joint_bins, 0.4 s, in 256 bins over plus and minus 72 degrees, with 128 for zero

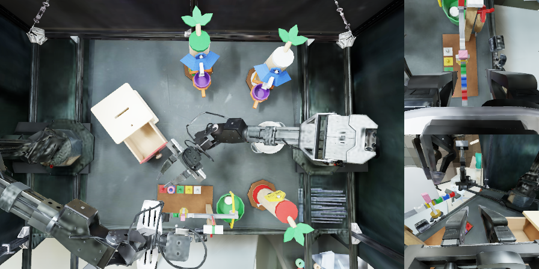R joints -7 24 18 120 57 -141, -100 90 176, -65 75 -6, 76 66 0, 24. L joints -30 1 0 8 62 -30, -207 63 242, -12 -44 -89, -99 8 10, 36. Camera 2 -3 852, 6 -3 -100, 0 -100 3

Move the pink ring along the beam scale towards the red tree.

120 122 145 97 121 133 88 125 110 166 100 89 122 132
